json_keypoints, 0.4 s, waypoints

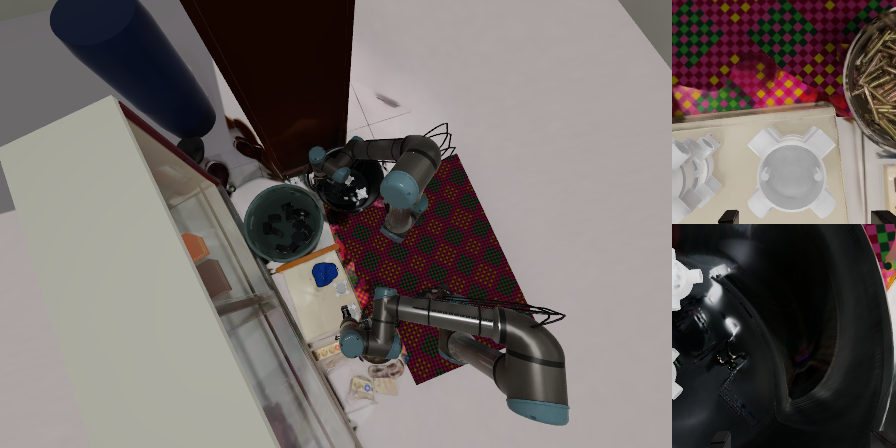R 369 -527 238, -4 7 -100, 82 57 1, 81. L 461 160 366, -4 -6 -100, 1 100 -6, 76. Camera 450 -31 1459, -6 -21 -98, -95 30 -1
{"right": {"points": [373.9, -536.3, 357.7, 327.7, -556.0, 237.7, 410.3, -498.7, 238.5]}, "left": {"points": [465.0, 167.0, 485.3, 461.2, 207.6, 362.7, 460.0, 111.8, 368.6]}}

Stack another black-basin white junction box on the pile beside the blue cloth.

{"right": {"points": [218.6, -633.5, 240.3, 182.0, -666.4, 119.9, 255.5, -598.1, 120.7]}, "left": {"points": [465.1, 166.9, 485.4, 461.3, 207.8, 362.8, 460.1, 111.6, 368.6]}}
